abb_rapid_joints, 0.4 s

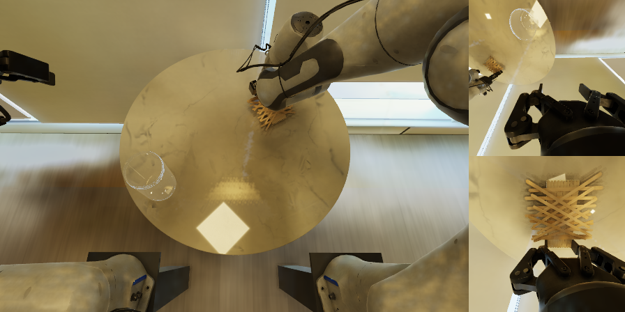R joints 7 31 10 -122 -10 170 -6, 612 -94 54, 27 15 -95, -49 87 0, 60. L joints 2 -63 7 -160 3 125 6, 346 365 400, 47 1 -88, 1 100 2, 88. Camera 68 7 718, 40 0 -92, 1 -100 0
T_ROB_R: MoveAbsJ [6.9,30.6,10.3,-121.5,-10.5,169.5,-5.5], vmax, fine, tool0;
T_ROB_R: g_MoveTo 59.9;
T_ROB_L: MoveAbsJ [2.3,-63.3,7.1,-160.4,3.2,125.5,6.1], vmax, fine, tool0;
T_ROB_L: g_MoveTo 87.6;

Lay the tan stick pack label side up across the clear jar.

T_ROB_R: MoveAbsJ [3.0,29.4,13.2,-127.6,-10.5,184.9,-6.9], vmax, fine, tool0;
T_ROB_R: g_MoveTo 46.4;
